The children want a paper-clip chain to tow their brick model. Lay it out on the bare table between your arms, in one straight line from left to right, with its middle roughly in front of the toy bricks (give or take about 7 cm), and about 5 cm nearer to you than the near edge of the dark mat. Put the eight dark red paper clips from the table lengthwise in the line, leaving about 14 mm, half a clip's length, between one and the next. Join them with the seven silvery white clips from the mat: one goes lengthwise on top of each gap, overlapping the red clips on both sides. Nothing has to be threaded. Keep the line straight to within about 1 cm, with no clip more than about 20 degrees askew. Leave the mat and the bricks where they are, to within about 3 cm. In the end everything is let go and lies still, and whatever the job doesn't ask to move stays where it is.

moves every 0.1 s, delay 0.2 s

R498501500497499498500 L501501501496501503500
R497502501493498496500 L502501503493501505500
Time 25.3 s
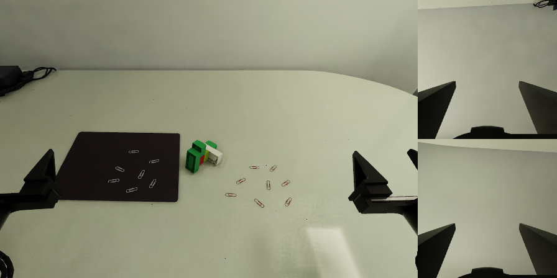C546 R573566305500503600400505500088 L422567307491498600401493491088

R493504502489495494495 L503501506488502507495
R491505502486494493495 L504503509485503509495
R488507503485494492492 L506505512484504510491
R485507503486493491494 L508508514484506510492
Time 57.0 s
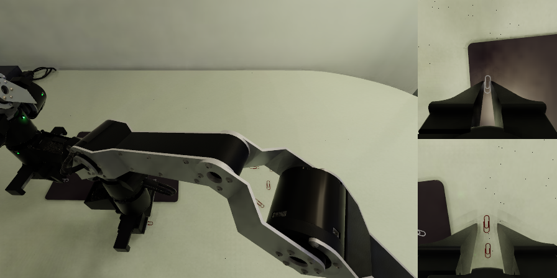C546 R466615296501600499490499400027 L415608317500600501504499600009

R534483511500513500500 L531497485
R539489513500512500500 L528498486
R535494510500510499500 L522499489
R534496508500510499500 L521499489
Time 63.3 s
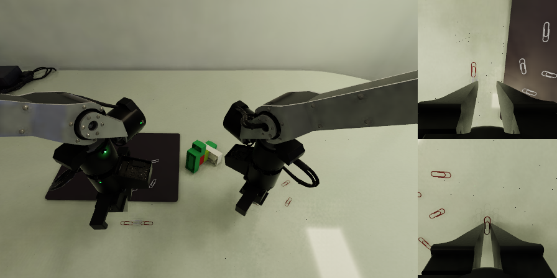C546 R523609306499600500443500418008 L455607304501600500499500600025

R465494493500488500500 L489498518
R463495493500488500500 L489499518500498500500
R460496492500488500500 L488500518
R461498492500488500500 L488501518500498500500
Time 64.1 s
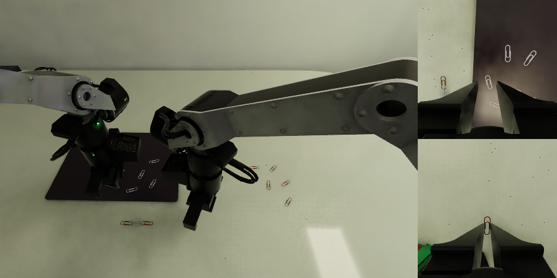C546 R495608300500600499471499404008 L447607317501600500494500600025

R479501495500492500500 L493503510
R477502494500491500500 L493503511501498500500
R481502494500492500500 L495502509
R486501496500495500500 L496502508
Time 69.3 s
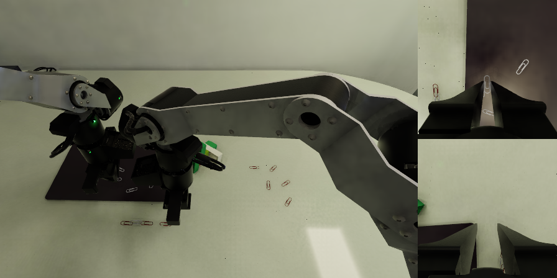C546 R489607306499600500498500400027 L446608317501600500494500600009

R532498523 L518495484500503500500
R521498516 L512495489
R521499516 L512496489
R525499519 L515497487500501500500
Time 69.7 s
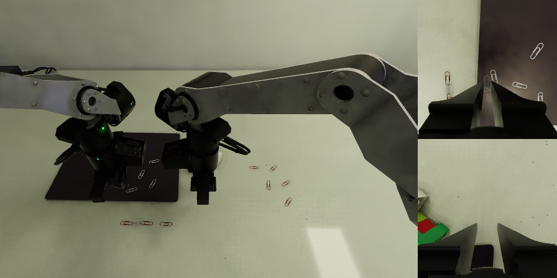C546 R500607314500600499497499400027 L451607312501600500497500600009

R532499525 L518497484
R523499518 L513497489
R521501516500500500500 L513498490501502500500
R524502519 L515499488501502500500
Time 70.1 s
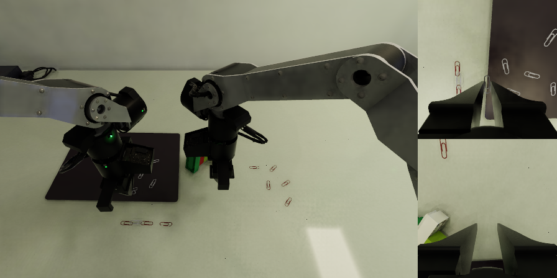C546 R510607321500600499497499400027 L456607308501600499498501600009

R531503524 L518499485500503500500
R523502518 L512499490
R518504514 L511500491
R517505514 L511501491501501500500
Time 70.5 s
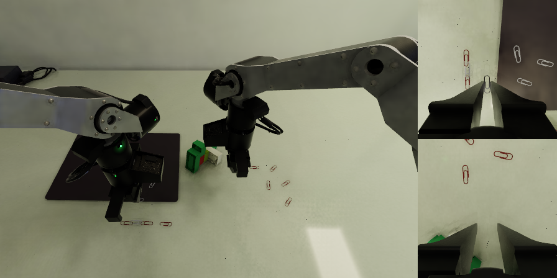C546 R519607328500600499498499400027 L462608304501600499500501600009

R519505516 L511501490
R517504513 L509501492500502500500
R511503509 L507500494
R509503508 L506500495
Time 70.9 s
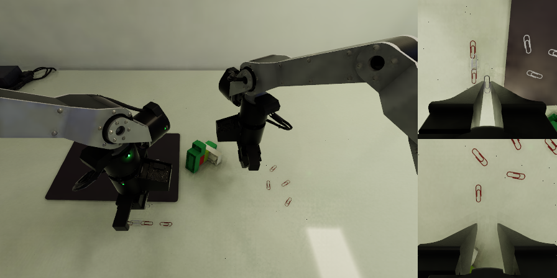C546 R525609332500600499499499400027 L465609301501600499501501600009

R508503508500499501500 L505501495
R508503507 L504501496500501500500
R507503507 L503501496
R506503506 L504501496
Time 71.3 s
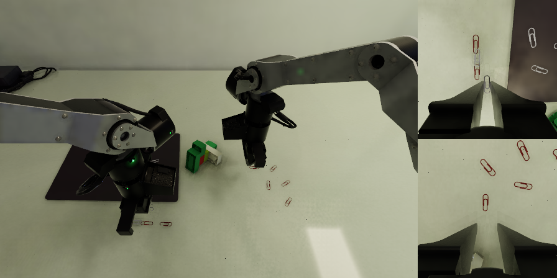C546 R528610335500600499500499400027 L467610300501600500502500600009

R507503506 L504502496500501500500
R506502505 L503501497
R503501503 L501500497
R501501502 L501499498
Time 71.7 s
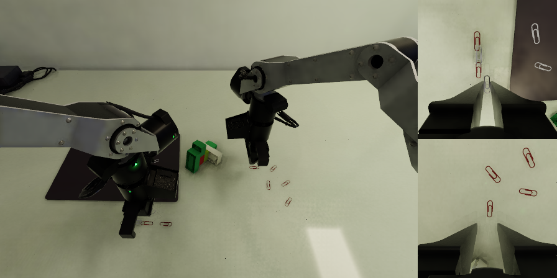C546 R530611336500600499500499400027 L468611299501600500503500600009

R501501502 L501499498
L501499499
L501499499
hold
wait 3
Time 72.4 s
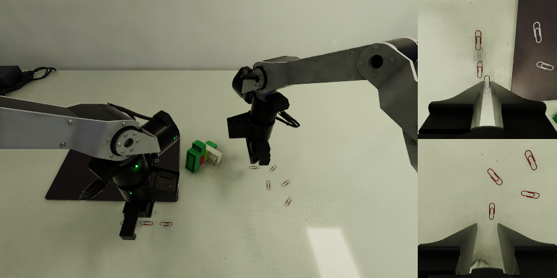C546 R531611337500600499500499400027 L468611298501600500503500600009

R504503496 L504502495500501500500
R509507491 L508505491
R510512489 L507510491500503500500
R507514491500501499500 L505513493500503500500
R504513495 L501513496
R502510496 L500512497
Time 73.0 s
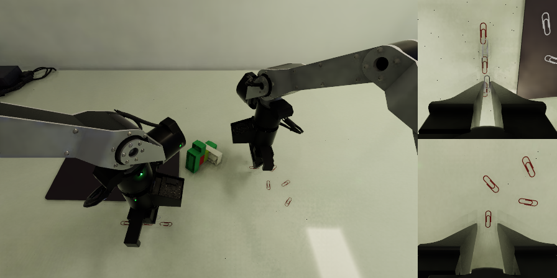C546 R533615335500600500500500400027 L471614296502600501506499600009

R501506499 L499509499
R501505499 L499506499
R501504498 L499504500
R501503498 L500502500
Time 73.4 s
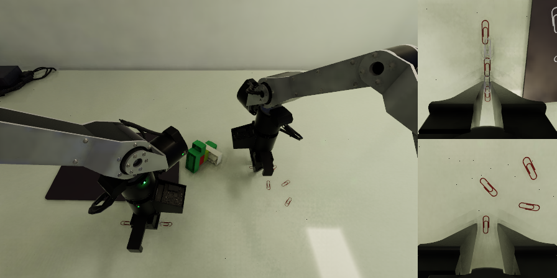C546 R533618334499600500500500400027 L471617295501600500506500600009

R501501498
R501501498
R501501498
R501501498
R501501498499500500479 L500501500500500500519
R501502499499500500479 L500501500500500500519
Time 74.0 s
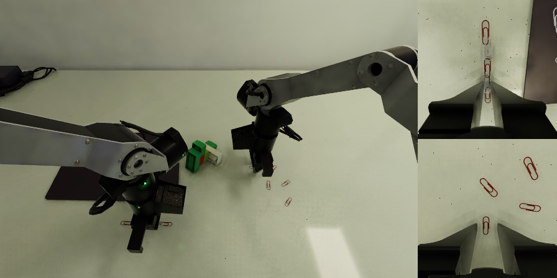C546 R533618334499600500500500400027 L471617295501600500506500600009

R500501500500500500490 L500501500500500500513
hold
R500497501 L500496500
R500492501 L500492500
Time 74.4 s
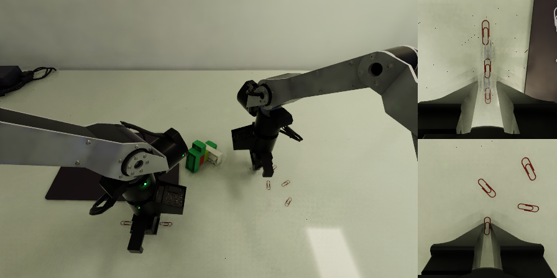C546 R533618334499600500500500400008 L471617295501600500506500600026

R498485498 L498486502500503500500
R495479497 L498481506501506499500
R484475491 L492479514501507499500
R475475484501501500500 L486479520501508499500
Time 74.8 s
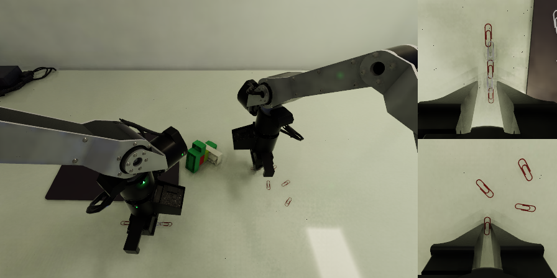C546 R534616333500600499499499400008 L470614295500600498511502599026

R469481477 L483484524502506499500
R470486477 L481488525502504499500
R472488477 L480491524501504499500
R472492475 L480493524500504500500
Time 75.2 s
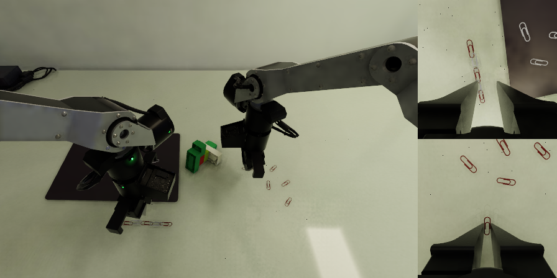C546 R523609326500600500497500400008 L464609302501600499522501597026

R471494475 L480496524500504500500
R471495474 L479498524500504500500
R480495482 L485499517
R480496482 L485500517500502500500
